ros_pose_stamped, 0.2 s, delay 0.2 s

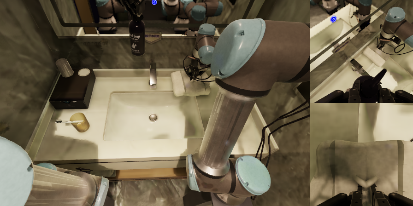R 579 -280 79, 0 0 -100, -5 100 0, 17. L 464 32 498, 31 -30 -90, -71 -71 0, 28. Camera -111 -1 763, 60 -5 -80, -4 -100 3
right_pose: {position: {x: 0.5788, y: -0.2802, z: 0.0793}, orientation: {x: -0.024, y: 1.000, z: -0.001, w: 0.002}}
right_gripper: {position: 0.0169}
left_pose: {position: {x: 0.4645, y: 0.0316, z: 0.4980}, orientation: {x: 0.900, y: -0.375, z: 0.206, w: 0.083}}
left_gripper: {position: 0.0283}

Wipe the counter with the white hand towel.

right_pose: {position: {x: 0.5784, y: -0.2439, z: 0.0792}, orientation: {x: -0.021, y: 1.000, z: -0.001, w: 0.002}}
right_gripper: {position: 0.0003}
left_pose: {position: {x: 0.4646, y: 0.0315, z: 0.4979}, orientation: {x: 0.900, y: -0.375, z: 0.205, w: 0.083}}
left_gripper: {position: 0.0004}
